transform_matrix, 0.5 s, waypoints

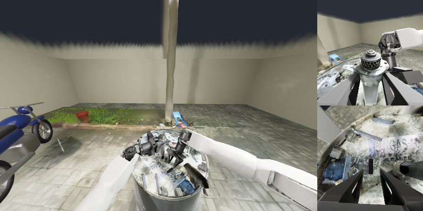R 559 -31 41, -35 45 -82, 81 58 -2, 42. L 627 31 176, 49 -87 2, -87 -49 -1, 47. Base. Camera 143 60 608, 94 -1 -34, -1 -100 0
right matrix: -0.467 0.814 -0.345 0.559 0.676 0.581 0.454 -0.031 0.570 -0.021 -0.821 0.041; gripper: 0.042
left matrix: -0.015 -0.874 0.485 0.627 0.012 -0.485 -0.874 0.031 1.000 -0.007 0.018 0.176; gripper: 0.047
base: 0.000 0.000 0.000

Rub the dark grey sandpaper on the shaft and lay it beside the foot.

right matrix: -0.472 0.818 -0.331 0.561 0.674 0.576 0.463 -0.028 0.568 -0.005 -0.823 0.042; gripper: 0.041
left matrix: -0.015 -0.902 0.433 0.631 0.004 -0.433 -0.902 0.034 1.000 -0.011 0.010 0.171; gripper: 0.001
base: 0.000 0.000 -0.001
